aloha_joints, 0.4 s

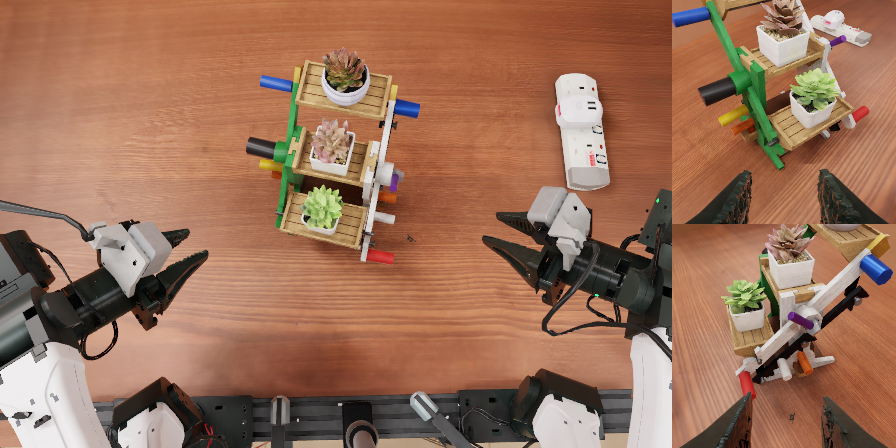R joints -21 52 46 -58 -63 -62, 213 -172 239, 51 76 -41, 83 -55 2, 32. L joints 32 52 46 -70 65 75, 203 195 237, 57 -72 -40, -79 -62 -1, 30. Camera 27 19 880, 30 0 -95, -3 -100 -1
[0.553, 0.902, 0.805, -1.220, 1.137, 1.309, 0.33, -0.363, 0.905, 0.801, -1.012, -1.101, -1.086, 0.35]

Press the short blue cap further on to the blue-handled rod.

[0.487, 0.952, 0.825, -1.135, 1.107, 1.202, 0.00, -0.315, 0.957, 0.809, -0.922, -1.099, -1.071, 0.28]
